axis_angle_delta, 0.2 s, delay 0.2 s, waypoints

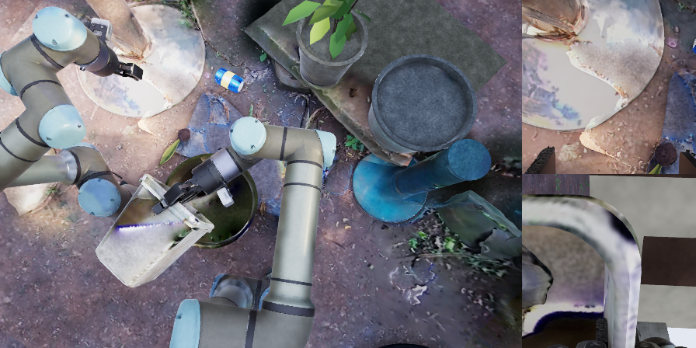R 86 59 433, -89 46 -5, -5 1 100, 14. L 349 380 390, 19 18 -97, 35 -93 -11, 87. Camera 152 -204 1180, 17 12 -98, 49 -87 -2

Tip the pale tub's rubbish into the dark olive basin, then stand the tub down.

right position: 2.5 -0.6 -0.6; rotation: 0.19 0.98 -0.01 8.3; gripper: 0.0
left position: 0.0 0.0 0.0; rotation: 0.06 -0.46 -0.89 0.4; gripper: 8.7
